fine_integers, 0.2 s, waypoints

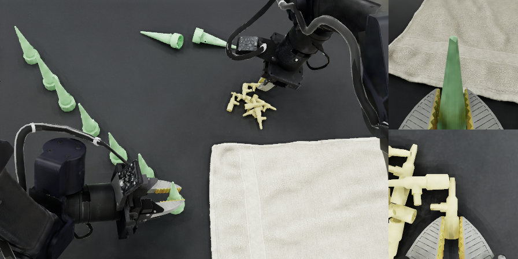R 467 -144 14, 6 32 -94, 98 -21 -1, 8. L 219 35 69, 16 -93 -34, -98 -19 4, 17. Camera -15 1 716, 48 0 -88, -4 -100 -2
46741,-14399,1441,-22563,-18183,-3670,849,21877,3524,6905,16306,-13123,11037,1685

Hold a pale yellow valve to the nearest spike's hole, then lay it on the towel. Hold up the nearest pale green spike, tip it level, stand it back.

46431,-13852,5189,-21935,-18378,-3935,0,22508,3499,11155,15814,-13421,11199,0
